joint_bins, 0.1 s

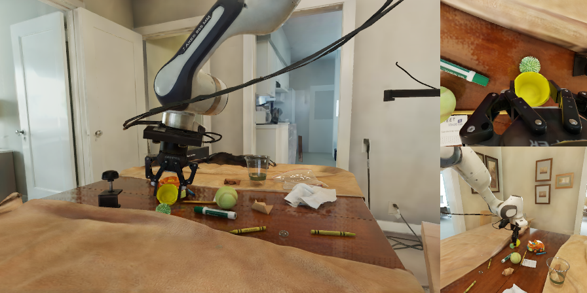R joints 8 39 -2 -100 14 144 48, 687 98 54, 10 14 -99, 77 61 16, 59. Camera 187 530 250, 59 -80 -11, -80 -59 -2

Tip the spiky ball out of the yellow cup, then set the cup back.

121 131 132 133 136 116 125 55
